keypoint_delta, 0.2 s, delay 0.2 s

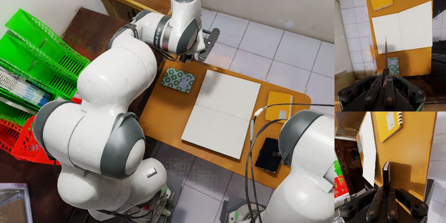R 311 1058 112, -72 66 20, 60 74 -30, 14. L -26 863 491, 1 100 2, -50 2 -86, 9. Camera 1113, -14 95 29, 99 14 0

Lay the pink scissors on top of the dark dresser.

R500508502499496498481478507 L485475498505499503495500488
